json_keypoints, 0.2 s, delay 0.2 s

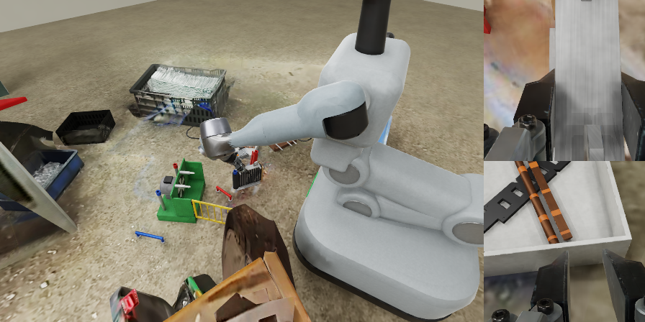R 413 -326 79, 77 1 -64, 3 -100 2, 20. L 374 -29 108, -36 -44 -82, -77 63 0, 29. Camera -36 773 1090, 34 -62 -71, -88 -48 0
{"right": {"points": [321.2, -326.8, 156.5, 412.7, -305.9, 79.0, 413.8, -346.2, 79.9]}, "left": {"points": [417.3, 24.3, 206.4, 354.9, -13.3, 108.0, 392.7, -44.3, 108.0]}}

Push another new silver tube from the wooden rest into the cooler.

{"right": {"points": [298.1, -321.9, 150.8, 392.5, -310.2, 74.9, 389.5, -350.0, 75.6]}, "left": {"points": [417.3, 24.3, 206.4, 366.1, -22.5, 108.0, 381.6, -35.2, 108.0]}}
